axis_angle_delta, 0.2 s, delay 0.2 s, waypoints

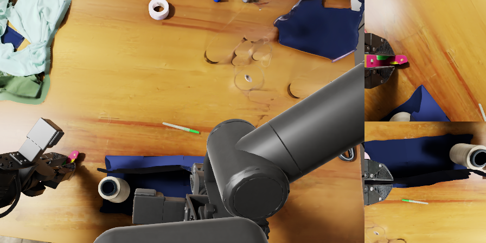R 227 -42 149, 37 11 -92, 93 -8 36, 9. L 256 259 29, 27 -21 -94, -62 -79 0, 21. Camera 149 0 845, 25 -2 -97, 0 -100 2

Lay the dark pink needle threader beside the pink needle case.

right position: -0.1 0.0 -0.1; rotation: 0.20 0.97 -0.15 0.2; gripper: 0.0
left position: 0.0 -0.1 -0.9; rotation: -0.20 -0.35 -0.92 0.2; gripper: 0.8
